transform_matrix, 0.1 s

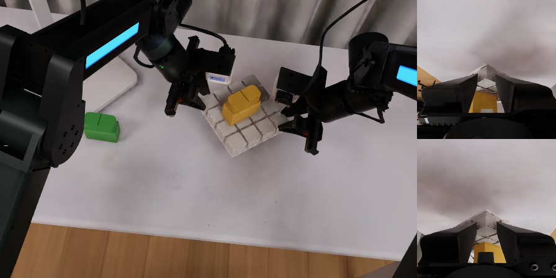R 399 -186 96, 14 55 -82, -97 24 0, 26. L 436 -37 96, -14 -55 -82, 97 -24 0, 26. Camera 13 9 739, 47 -7 -88, 1 -100 9
right matrix: -0.200 -0.970 0.136 0.399 -0.798 0.242 0.553 -0.186 -0.569 0.002 -0.822 0.096; gripper: 0.026
left matrix: 0.195 0.971 -0.138 0.436 0.798 -0.239 -0.553 -0.037 -0.570 -0.002 -0.822 0.096; gripper: 0.026

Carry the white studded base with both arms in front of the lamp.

right matrix: -0.181 -0.976 0.123 0.390 -0.802 0.219 0.556 -0.166 -0.569 0.002 -0.822 0.096; gripper: 0.000
left matrix: 0.175 0.977 -0.123 0.424 0.798 -0.214 -0.564 -0.016 -0.577 0.001 -0.817 0.096; gripper: 0.000
